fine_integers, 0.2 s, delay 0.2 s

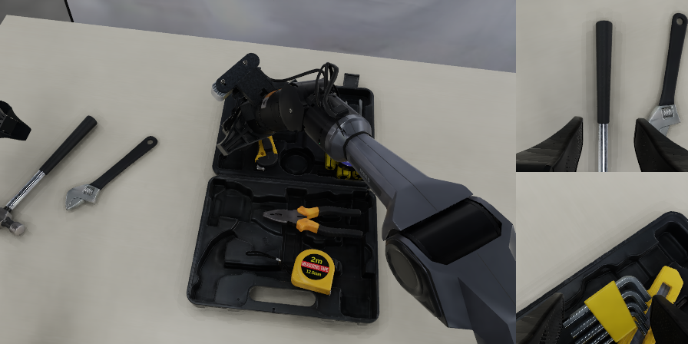R 489 106 67, 41 47 -78, 81 -57 9, 59. L 380 443 121, 28 -29 -91, -36 -92 18, 37. Camera -7 -2 715, 52 9 -85, 17 -99 0
48851,10630,6722,-24343,-13081,-9132,5873,38019,44299,12063,28136,-4813,4920,3684

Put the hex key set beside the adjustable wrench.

45737,14554,7164,-24638,-12933,-9059,5230,38040,44295,12058,28122,-4823,4916,3768
